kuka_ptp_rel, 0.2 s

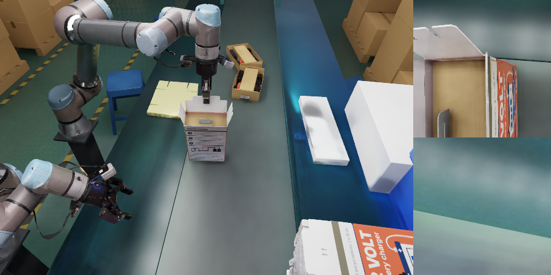R joints 82 -94 147 -185 -73 -17, 478 -155 162, 68 21 -71, -29 96 0, 88. L joints 72 -65 58 -84 -94 -22, 679 205 343, 0 -8 -100, -9 99 -8, 3. Camera 789 -594 961, -10 70 -71, 99 14 0

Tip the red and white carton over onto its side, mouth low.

R: GRIP(87.3)
L: PTP_REL {A1 -1.32, A2 1.12, A3 -2.10, A4 1.86, A5 2.00, A6 -0.75}
L: GRIP(0.2)
